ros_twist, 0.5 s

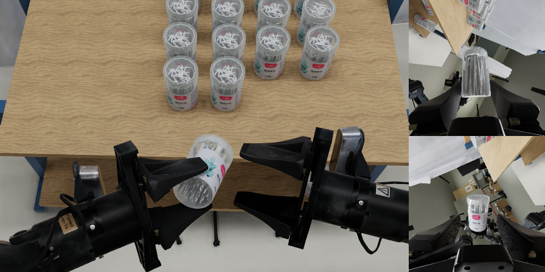R 228 -44 443, 33 94 -7, -45 9 -89, 66. L 214 21 456, 40 -90 -16, 50 8 86, 47. Camera 5 20 989, 45 -2 -89, -5 -100 0

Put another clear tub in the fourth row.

right_twist: {linear: {x: 0.016, y: 0.045, z: -0.001}, angular: {x: -0.02, y: -0.01, z: 0.00}}
right_gripper: {position: 0.067}
left_twist: {linear: {x: 0.000, y: 0.000, z: -0.001}, angular: {x: 0.00, y: 0.00, z: 0.00}}
left_gripper: {position: 0.003}
